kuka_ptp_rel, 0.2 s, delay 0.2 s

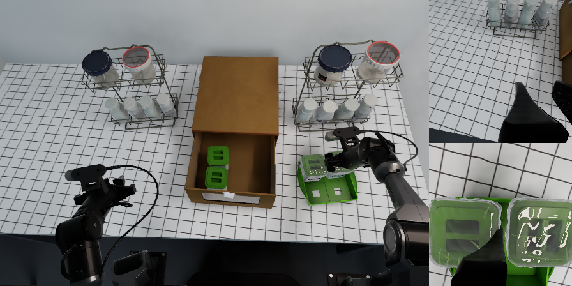R joints -1 98 -64 8 45 -17, 366 -292 84, 24 5 -97, 19 -98 0, 79. L joints 20 41 -45 -8 55 10, 199 359 254, 68 19 -71, 27 -96 -1, 35. Camera 1 7 915, 44 12 -89, 10 -99 -9

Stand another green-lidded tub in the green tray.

R: PTP_REL {A1 0.46, A2 -2.61, A3 -2.26, A4 -0.38, A5 4.69, A6 1.19}
R: GRIP(78.9)
L: GRIP(34.5)
